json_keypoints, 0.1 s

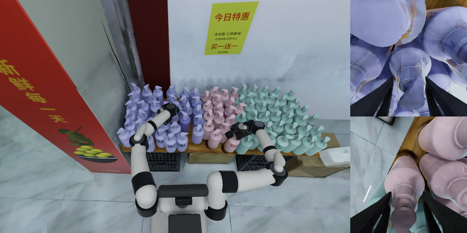R 413 -384 192, -3 8 -100, 90 44 1, 47. L 540 94 193, -4 7 -100, -89 -45 0, 48. Camera -126 30 1308, 53 -1 -85, -2 -100 0
{"right": {"points": [415.7, -392.8, 311.4, 382.4, -398.6, 191.4, 442.9, -369.0, 192.1]}, "left": {"points": [545.0, 85.2, 312.6, 509.6, 78.7, 193.2, 570.2, 109.6, 192.9]}}

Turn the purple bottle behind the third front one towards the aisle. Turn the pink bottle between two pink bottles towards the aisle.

{"right": {"points": [414.4, -395.2, 311.5, 379.4, -401.1, 191.9, 441.2, -371.3, 192.0]}, "left": {"points": [545.0, 85.2, 312.6, 509.0, 78.4, 193.2, 570.8, 109.9, 192.9]}}
